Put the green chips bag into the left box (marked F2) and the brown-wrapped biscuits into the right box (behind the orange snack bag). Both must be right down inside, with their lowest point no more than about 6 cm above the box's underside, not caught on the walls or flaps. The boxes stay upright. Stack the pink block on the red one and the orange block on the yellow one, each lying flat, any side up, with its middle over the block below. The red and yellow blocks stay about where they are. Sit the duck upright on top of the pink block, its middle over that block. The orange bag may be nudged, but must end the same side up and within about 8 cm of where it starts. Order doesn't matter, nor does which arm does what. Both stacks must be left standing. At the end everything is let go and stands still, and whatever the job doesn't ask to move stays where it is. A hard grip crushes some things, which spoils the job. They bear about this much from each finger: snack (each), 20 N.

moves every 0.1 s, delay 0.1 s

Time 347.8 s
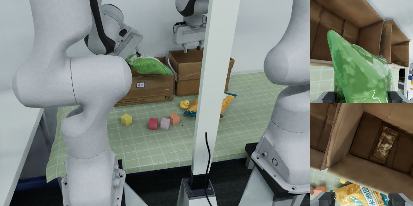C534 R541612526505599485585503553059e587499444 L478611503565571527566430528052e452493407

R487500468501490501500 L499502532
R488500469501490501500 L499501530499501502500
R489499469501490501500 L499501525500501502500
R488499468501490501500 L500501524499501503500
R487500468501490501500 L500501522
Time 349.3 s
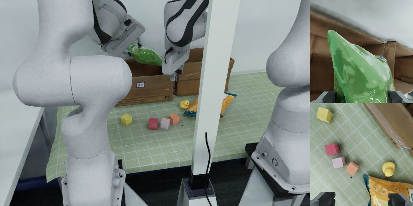C534 R520624480506600493541504591059e582493428 L476612531558579521574438527052e450503426

R493526482501489501500 L499501503
R494525483501489501500 L500500501
R494523485501490501500
R495521487502490501500
R495520487501490501500
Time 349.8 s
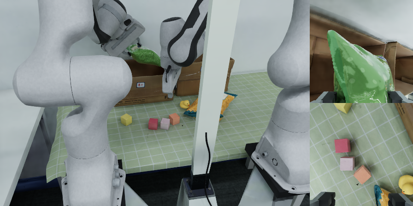C534 R516637472505600495522503598059e577498435 L476613531558579520574438527052e450503426

R495517488501490501500
R496515491501490501500
R497513492501490501500
R497513491501490502500
R497511493501490502500
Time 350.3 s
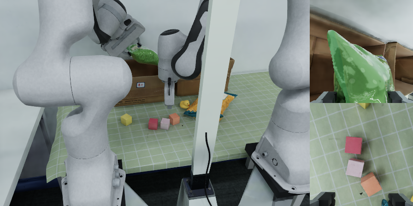C534 R513644467503600497505503600059e573501439 L476613531558579520574438527052e450503426

R498510493501490501500
R499506496501494500500
R499504497501495500500
R499505496501493501500
R499506496501493501500
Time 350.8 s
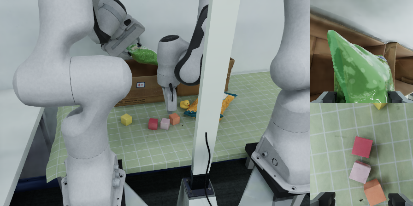C534 R512648464502600499489501599059e570504441 L476613532558579520574438527052e450503427

R499507496501493501500
R499505496501491501500
R498504497500493501500
R500502499
hold
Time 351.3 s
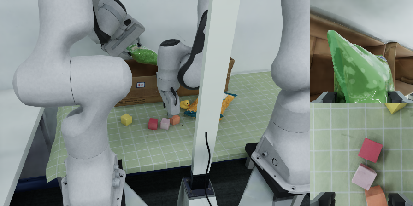C534 R511651463500600500478500598059e568505443 L476613532558579520574438527052e450503427

hold
hold
hold
hold
hold
hold
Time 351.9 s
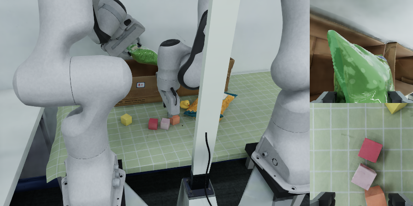C534 R511651462500600500478500597059e568505443 L476613532558579520574438527052e450504427

hold
L503513501499500504500
L505526502498500508500
R499501500500502500500 L507534502497500510500
R498503500500504500500 L506531503497500509500
R495510501500510500500 L503528503497501508500
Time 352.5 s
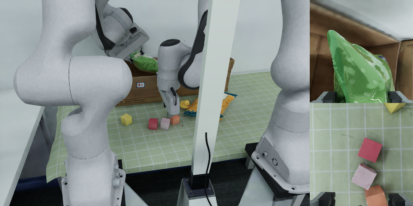C534 R511651462500600500481500598059e567506443 L479625532549586517581448528052e453509433

R492517502500515500500 L503530503497501509500
R490521502500517500500 L503530503498500506500
R491519502500517500500 L502528502499499503500
R493519502501512500500 L499525501
R495521502501507500500 L499523501
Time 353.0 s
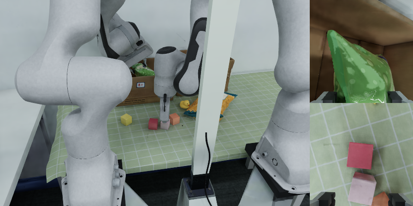C534 R508659463501600500509500600059e560512445 L480641533541590515585456530052e456516440

R496523502500503500500 L500517501
R498523502 L500512501
R499514502501500500495 L500504501500501500526
R499505501501500501495 L500500500500501500526
R498499500501500500495 L500499500500500500515
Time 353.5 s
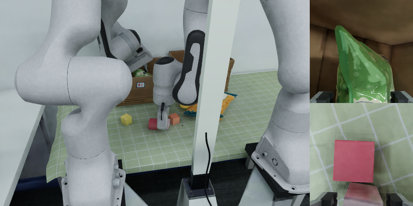C534 R507668463500600500512500599053e553519447 L480646533541590515585456529071e455520443

R500499501500500500495
R501500501500500500495
R500500501500500500495
R500500500500500500495
R500500500500500500495
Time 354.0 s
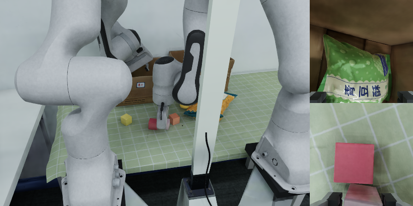C534 R507668463500600500512500599039e553518446 L480646533541590515585456529078e455520443

R500500500500500500495
R500500500500500500495
R500500500500500500495
R500500500500500500495
R500500500500500500495
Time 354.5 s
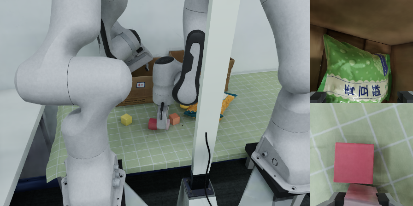C534 R507668463500600500512500599030e554518446 L480646533541590515585456529078e456520443

R500500500500500500495
R500487500500500500509 L494491499497500508500
R500473500 L487482497494500515500
R498464500 L490468497493500519500
R495466499 L493465498493500518500
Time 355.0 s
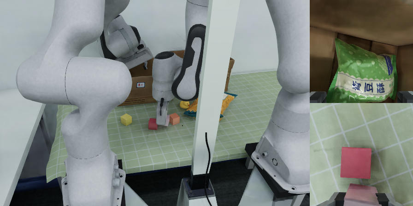C534 R507660464500600500512500599030e557514444 L477641532529595510590470531078e460517440

R491481498 L491468493495501514495
R489490499499501500500 L489470488497503510495
R491497500 L490477488499503506495
R491496501 L489483483499505503495
R490495501500501500500 L487486478500509501495
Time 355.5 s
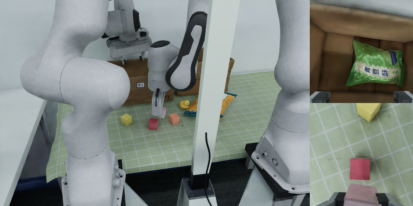C534 R502652463500600500513500599030e562508441 L473624527510600503596490527064e465506428

R488494501 L481488472500510501495
R490494501 L480488472501509501500
R491494500500501499500 L482496473501509502500
R492495500 L482502473501509501500
R494496500 L482508473500510501500
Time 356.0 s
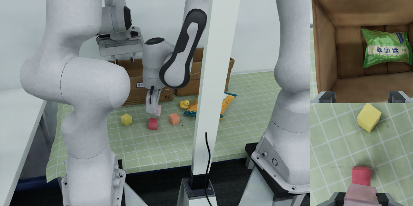C534 R497649463500600500514500599030e562508441 L464621514508600501599492511058e461499419

R497498500 L482512475500510501500
L484515476501509501500
L485515476501509501500
L484515476501509501500
L483515477501509501500
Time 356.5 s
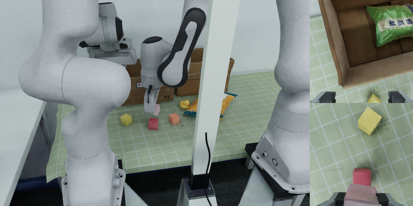C534 R496648463500600500514500599030e562507440 L454628500506600500600494493058e458497416

L485514478501510501500
L487513479501510501500
L488511482501509500500
L488511483501509501500
L489510486501509501500
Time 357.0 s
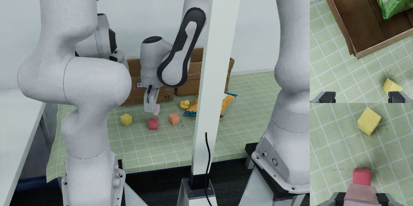C534 R496648463500600500514500599030e562507440 L446636487504600500596496473058e455496415

L491509487500509501500
L491508489500510501500
L491508491501510501500
L493508491501509501500
L494507492500508501500
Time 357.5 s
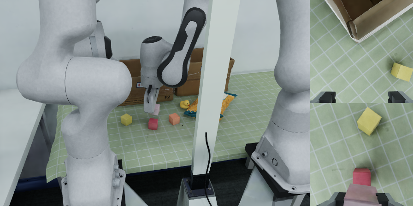C534 R496648463500600500514500599030e562507440 L442639481502600500590498457058e453496416

L496504497500505501500
L497503498501505501500
L497504497501506501500
L496505495500506501500
L495504496500507501500
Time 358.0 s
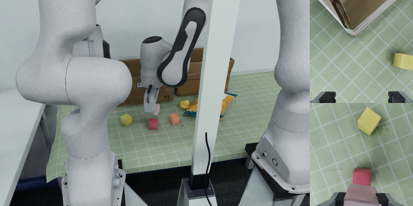C534 R496648463500600500514500599030e562507440 L440641478501600500585499447058e452497416

L496504497500508501500
L496503497501506500500
L498502500
hold
hold
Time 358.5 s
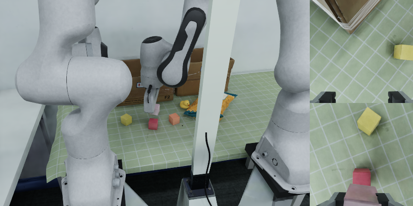C534 R496648463500600500514500599030e562507440 L439642476500600500580500439058e451497417

hold
hold
hold
hold
hold
hold
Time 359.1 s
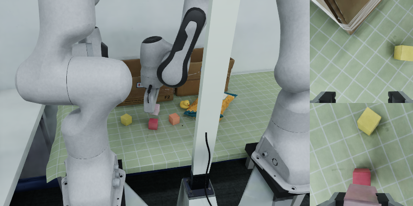C534 R496648463500600500514500599030e561508441 L439642477500600500580500439058e451497417

R496513501500500500504
R493525501
R494528501
R497520501
R500508502
R499507500
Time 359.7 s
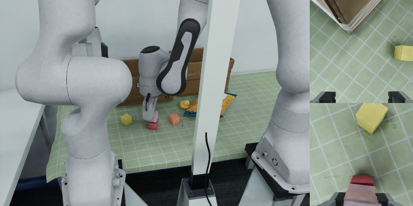C534 R494658463501600500514500599029e556514444 L439642477500600500580500439058e451497417

R499505500500500500526
R499502500500500500526
R500500501500500500516
hold
hold
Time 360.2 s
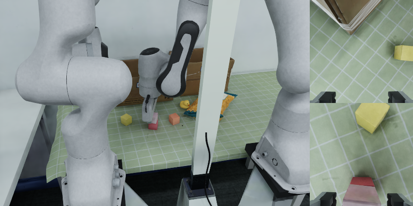C534 R494659463501600500515500599053e555515444 L439642477500600500580500439058e451497417

hold
hold
hold
R502485500
R503471501
R516471506500502500500 L507501500
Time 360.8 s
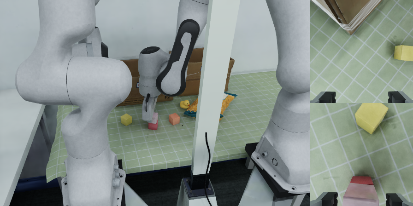C534 R494656463500600500515500599053e557514444 L439642477500600500580500439058e452497417

R527484509500504500500 L513502499499501501500
R533498511500505501500 L525503498499502501500
R531497511500505501500 L531504498499502501500
R530496511500505500500 L533504498499503501500
R531496511500505500500 L533505498499503501500
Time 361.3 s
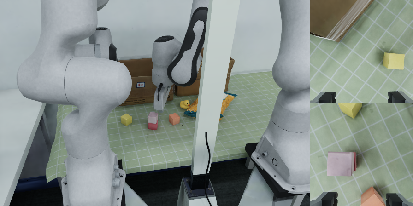C534 R508649469500600500523500597053e567506442 L450644476499600499577500437058e456498418

R531497512500505500500 L532504498500502501500
R531497512500505501500 L532504498500503501500
R531497512500505501500 L533504498499503501500
R531497511500505500500 L533504499499502501500
R531497511500505500500 L533504499499503501500
